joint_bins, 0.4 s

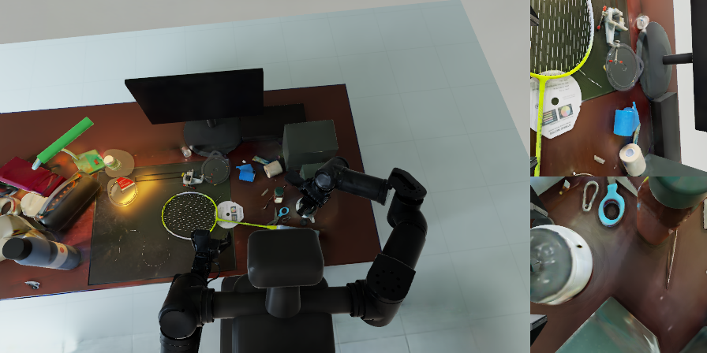R joints -63 -37 90 -92 -105 69 -38, 350 -151 66, 0 0 -100, 71 -70 0, 88. L joints 58 10 3 -144 7 30 -3, 254 221 131, 81 -13 -57, -15 -99 2, 107. Camera 28 37 1344, 33 -1 -94, -4 -100 0

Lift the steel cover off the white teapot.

125 129 136 130 130 123 133 210 128 128 128 128 128 128 128 255
